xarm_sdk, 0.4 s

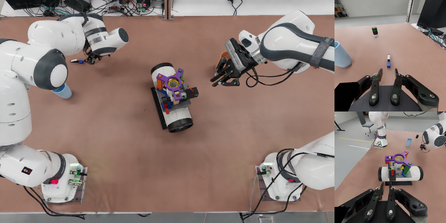R 312 -181 319, -18 62 -77, 96 28 0, 17. L 622 479 61, 11 76 -64, 99 -14 0, 40. Camera -87 14 1038, 35 0 -94, -1 -100 0
right.set_servo_cartesian([311.6, -180.7, 319.4, -179.7, -39.9, 105.9])
right.set_gripper_position(169)
left.set_servo_cartesian([621.8, 478.5, 61.2, 179.7, -50.3, 82.0])
left.set_gripper_position(406)

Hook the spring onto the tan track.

right.set_servo_cartesian([311.8, -180.5, 319.6, -179.8, -40.0, 105.9])
right.set_gripper_position(167)
left.set_servo_cartesian([622.2, 488.2, 53.9, 180.0, -49.9, 81.8])
left.set_gripper_position(299)
